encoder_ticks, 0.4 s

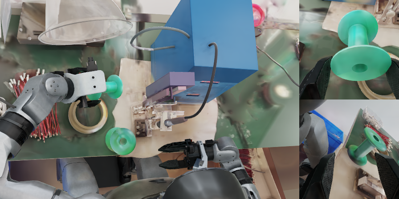R joints 13 -42 10 2 12 -66 71, 88 -84 80, -4 97 -24, 79 18 58, 49. L joints -69 76 -76 -7 -51 11 -43, 277 85 102, 13 -70 -71, -99 -13 -6, 63. Camera 143 191 852, 13 -31 -94, -7 -95 30
2199,1568,2165,2071,2187,1293,2855,49,1261,2914,1187,1971,1463,2178,1563,63

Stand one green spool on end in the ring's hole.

2199,1568,2165,2071,2187,1293,2855,50,1145,2927,1154,1872,1595,2292,1478,21
